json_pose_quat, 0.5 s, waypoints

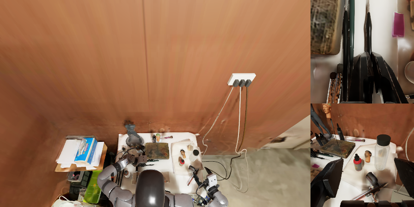R 171 -281 184, 90 37 -25, 37 -93 -6, 80. L 253 74 13, 0 -61 -79, -99 -8 6, 5. Camera -54 -10 1087, 65 1 -76, 1 -100 0
{"right": {"position": [0.171, -0.281, 0.184], "rotation": [0.138, -0.779, -0.130, -0.597], "gripper": 0.080}, "left": {"position": [0.253, 0.074, 0.013], "rotation": [0.241, 0.703, -0.633, 0.217], "gripper": 0.005}}

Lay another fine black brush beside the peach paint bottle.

{"right": {"position": [0.171, -0.280, 0.185], "rotation": [0.138, -0.779, -0.130, -0.598]}, "left": {"position": [0.255, 0.071, 0.030], "rotation": [0.249, 0.700, -0.632, 0.222], "gripper": 0.000}}
